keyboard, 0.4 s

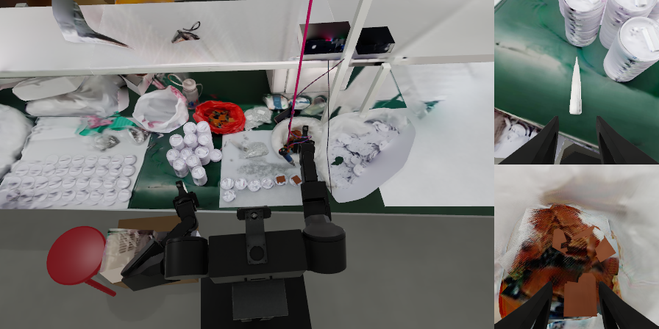R 269 1305 836, 4 77 64, 100 1 -7, 45. L -295 1259 525, -22 74 64, 94 -1 34, 37. Camera 1351, -1 88 48, 100 1 0

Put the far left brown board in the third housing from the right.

R> f5 s2
